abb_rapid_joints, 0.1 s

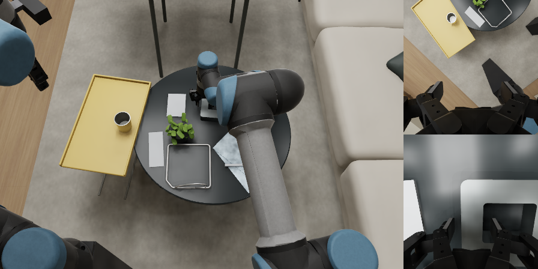R joints -166 -17 67 -140 -90 19, 703 -41 24, -1 1 -100, -9 -100 -1, 52. L joints -205 -114 98 -74 -89 19, 334 347 703, 0 2 -100, -69 -73 -1, 85. Camera -114 -2 1284, 47 -2 -88, 0 -100 2
T_ROB_R: MoveAbsJ [-166.4,-16.6,66.9,-139.9,-89.8,18.6], vmax, fine, tool0;
T_ROB_R: g_MoveTo 51.7;
T_ROB_L: MoveAbsJ [-204.7,-114.0,97.6,-73.6,-89.1,18.6], vmax, fine, tool0;
T_ROB_L: g_MoveTo 84.9;

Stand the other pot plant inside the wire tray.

T_ROB_R: MoveAbsJ [-166.3,-21.8,69.9,-138.0,-89.8,18.7], vmax, fine, tool0;
